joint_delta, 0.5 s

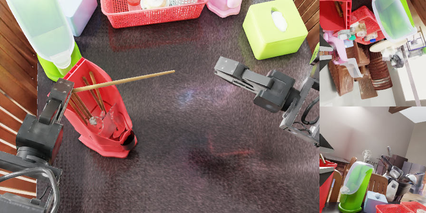R joints 27 -32 -5 -128 -105 17 1, 411 -186 314, 84 54 0, 15 -23 -96, 22. L joints -5 42 -18 -126 118 8 26, 482 93 357, 76 -63 -18, -2 -30 95, 7. Camera 179 69 888, 35 -18 -92, -46 -89 0

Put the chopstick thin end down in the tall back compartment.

R441414520542636545576501 L342574499515515619643493
